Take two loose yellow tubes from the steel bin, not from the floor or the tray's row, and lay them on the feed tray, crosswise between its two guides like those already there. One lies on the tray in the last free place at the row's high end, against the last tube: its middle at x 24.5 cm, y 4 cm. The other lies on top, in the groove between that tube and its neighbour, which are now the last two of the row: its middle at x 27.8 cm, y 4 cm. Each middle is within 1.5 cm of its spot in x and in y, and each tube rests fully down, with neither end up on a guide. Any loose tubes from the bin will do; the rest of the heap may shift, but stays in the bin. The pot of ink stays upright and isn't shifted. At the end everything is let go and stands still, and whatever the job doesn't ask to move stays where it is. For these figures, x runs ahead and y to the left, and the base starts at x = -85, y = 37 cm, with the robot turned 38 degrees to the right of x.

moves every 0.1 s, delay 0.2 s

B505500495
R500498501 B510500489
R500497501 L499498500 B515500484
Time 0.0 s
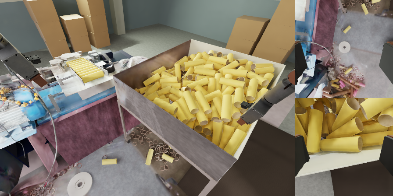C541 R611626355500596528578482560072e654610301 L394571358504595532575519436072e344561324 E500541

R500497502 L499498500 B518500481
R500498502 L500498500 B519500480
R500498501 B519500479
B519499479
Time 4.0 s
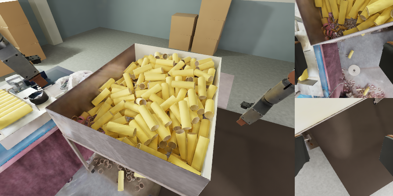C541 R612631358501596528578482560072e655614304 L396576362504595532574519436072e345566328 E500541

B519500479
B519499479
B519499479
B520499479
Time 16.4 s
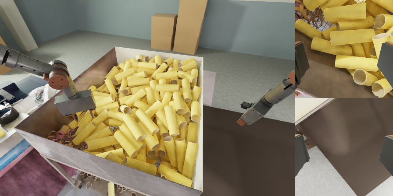C541 R614630360500596528577482561072e657613306 L425636367500600509594497534068e376516323 E500541

L565503514501491496500
L564504512501491497500
L563504511501491497500
L551502510501493497500
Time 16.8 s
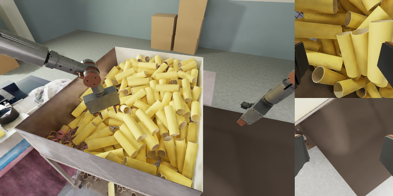C541 R614630360500596528577482561072e657613306 L453637374505599512587490548068e397521328 E500541

L539502507500495497500
L521501503
L505501500
hold
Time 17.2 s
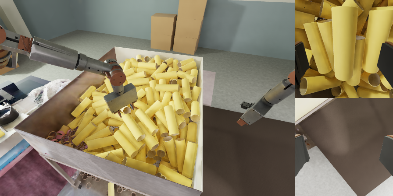C541 R614630360500596528577482561072e657613306 L473638378508599513582486556068e413527329 E500541

hold
L506515492
L512530485
L514542483500501501500
L514550485
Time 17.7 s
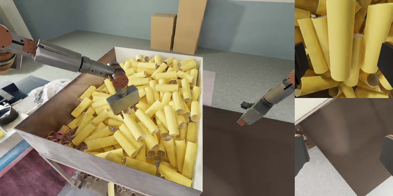C541 R614630360500596528577482561072e657613306 L476644375508599513581486557068e417531329 E500541

L509542492
L502530499
L501519502
L501513501
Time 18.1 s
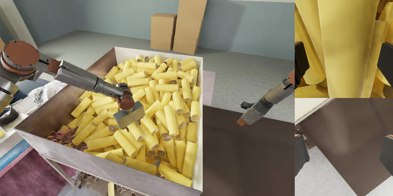C541 R614630360500596528577482561072e657613306 L480661371507599513582487556068e424539330 E500541

L501506501501501500476
L500501500500501500476
L499500499500500500491
L500499501500500500492
